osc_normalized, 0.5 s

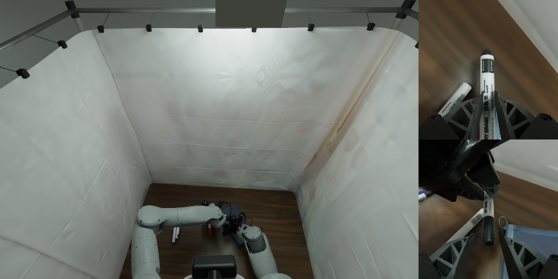R 419 -57 72, 62 58 -53, 64 -76 -9, 31. L 483 -1 67, 52 3 -85, 61 -72 35, 16. Camera -64 -1 1250, 69 1 -72, -1 -100 -2

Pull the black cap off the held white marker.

[0.056, 0.041, -0.044, -0.003, 0.001, 0.007, 1.00, 0.001, -0.001, 0.002, 0.000, 0.000, 0.000, 1.00]
